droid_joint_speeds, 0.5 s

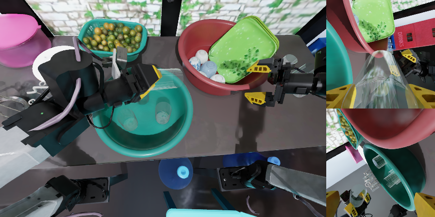R joints -23 80 67 -67 -57 36, 289 -282 223, 42 74 -52, -60 -21 -77, 79. L joints -35 70 48 4 26 -67, 279 27 268, 46 -85 -26, -12 -35 93, 51. Camera 65 29 570, 39 -7 -92, -7 -100 4

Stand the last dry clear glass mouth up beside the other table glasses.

[0.31, -0.32, -0.37, 0.71, -0.11, 0.81, 0.16, -0.16, 0.46, -0.03, 0.88, 0.12, -0.31, 0.58]
